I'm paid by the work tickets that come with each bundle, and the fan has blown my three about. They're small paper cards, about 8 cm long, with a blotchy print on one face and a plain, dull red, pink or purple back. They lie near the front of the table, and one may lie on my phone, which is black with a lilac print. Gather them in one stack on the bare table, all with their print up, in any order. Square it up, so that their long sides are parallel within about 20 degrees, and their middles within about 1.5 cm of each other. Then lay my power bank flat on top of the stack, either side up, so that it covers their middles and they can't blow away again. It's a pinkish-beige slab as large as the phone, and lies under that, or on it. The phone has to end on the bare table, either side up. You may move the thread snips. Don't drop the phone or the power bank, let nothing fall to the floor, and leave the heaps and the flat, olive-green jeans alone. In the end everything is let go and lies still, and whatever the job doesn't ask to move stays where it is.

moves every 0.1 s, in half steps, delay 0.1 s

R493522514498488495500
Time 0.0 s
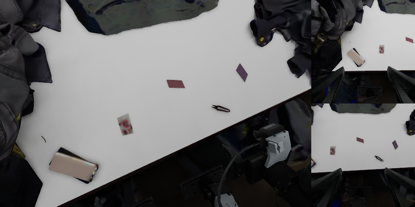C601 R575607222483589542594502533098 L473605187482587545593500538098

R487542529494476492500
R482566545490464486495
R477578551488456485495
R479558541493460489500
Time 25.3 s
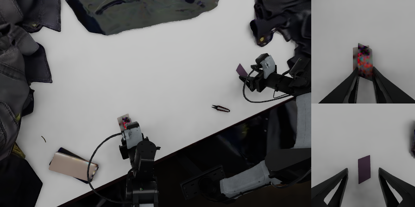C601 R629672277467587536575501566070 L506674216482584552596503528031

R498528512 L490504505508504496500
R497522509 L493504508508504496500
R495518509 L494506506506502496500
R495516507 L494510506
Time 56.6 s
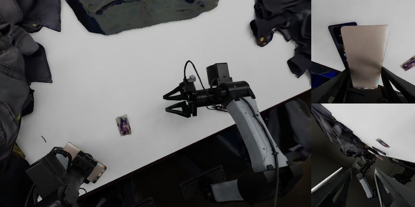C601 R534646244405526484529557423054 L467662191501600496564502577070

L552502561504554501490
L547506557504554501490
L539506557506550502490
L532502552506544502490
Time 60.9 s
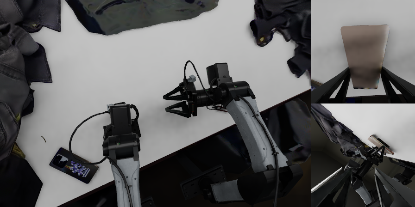C601 R534646244405526484529557423054 L500674219499600499597501523070

L504516495
L503512492
L501510490
L502510488
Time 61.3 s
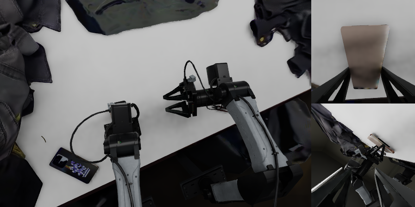C601 R534646244405526484529557423054 L500674220499600500597501523070

L500510487
L500510487
L500510487
L501508490
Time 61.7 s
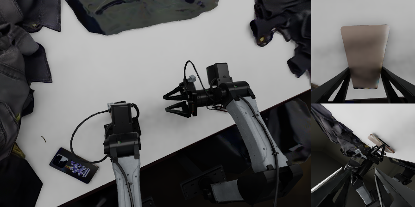C601 R534646244405526484529557423054 L500675219499600500597501524070

L500504494
L501502496
L499502496
L501502496
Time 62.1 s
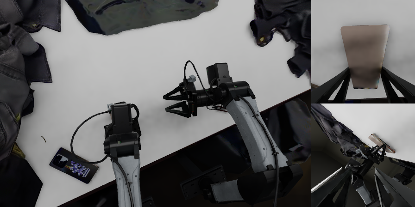C601 R534646244405526484529557423054 L500675219499600499597501525070

L499502496
L501502496
L501502496
L499502496
L499502496
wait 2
L499502496500500500529
L501502496500500500529
L500498500500500500519
L500490513
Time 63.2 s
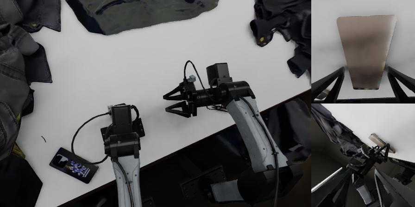C601 R534646244405526484529557423054 L501677217499600496597502525097

L499488515
L499488515
L500474513
L500460506
L500436500
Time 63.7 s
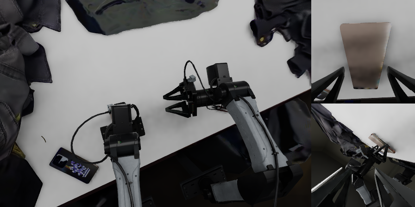C601 R534646244405526484529557423054 L500675219499600498597501525097

L499416496
L500396494
L501386492
L501418485
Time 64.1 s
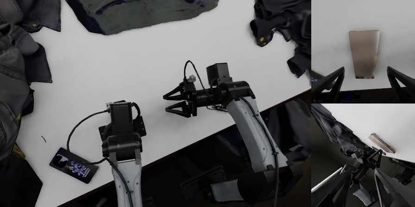C601 R534646244405526484529557423054 L500664221499600499597501525097

L501454479
L502484475494500500500
L502492482
L501492490
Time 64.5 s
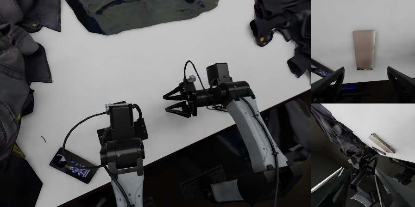C601 R534646244405526484529557423054 L500657220499600499597501525097

L501492492
L499492496
L501496498
hold
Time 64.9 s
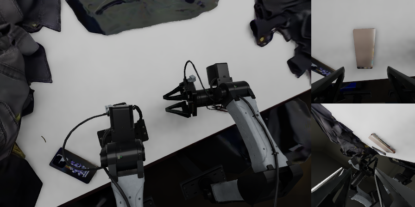C601 R534646244405526484529557423054 L500656219499600499597501525097

L501504498
L501504498
hold
hold
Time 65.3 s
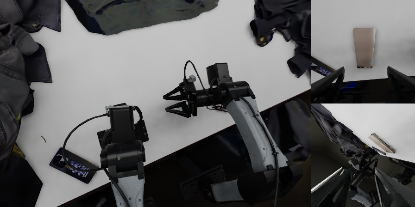C601 R534646244405526484529557423054 L500656219499600498597501525097

hold
hold
hold
hold
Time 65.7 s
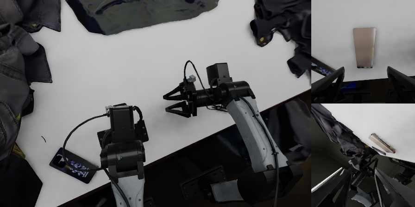C601 R534646244405526484529557423054 L500656219499600498597501525097

hold
hold
hold
hold
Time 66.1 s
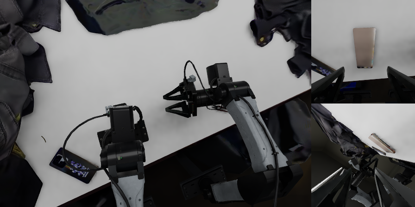C601 R534646244405526484529557423054 L500656219499600498597501525097

hold
hold
hold
hold
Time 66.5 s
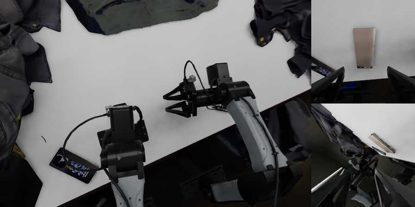C601 R534646244405526484529557423054 L500656219499600498597501525097

done
